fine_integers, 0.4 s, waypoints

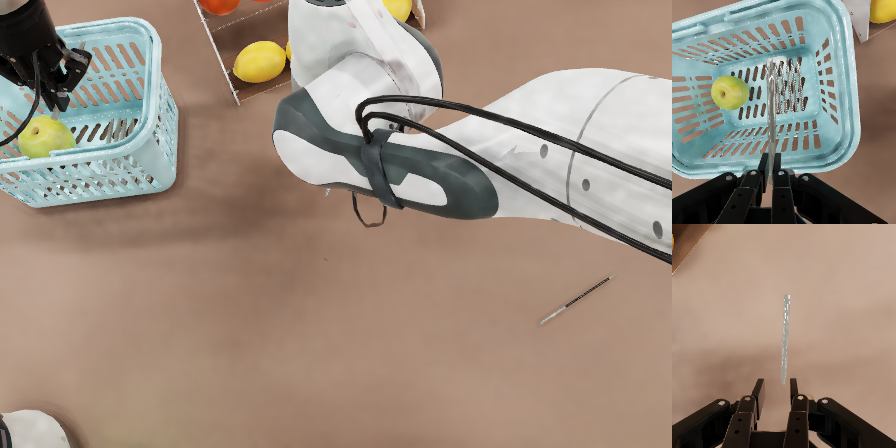R 439 143 70, 0 15 -99, -22 -96 -14, 28. L 430 466 247, -8 16 -98, -3 -99 -16, 10. Camera 7 -2 851, 39 14 -91, 8 -99 -12
43935,14298,7044,-29755,3360,306,2850,42979,46590,24663,-29804,401,1194,994

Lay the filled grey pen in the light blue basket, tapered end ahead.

45889,13950,3219,-29756,4274,-275,2895,44650,53625,19956,-30004,-1193,1397,24
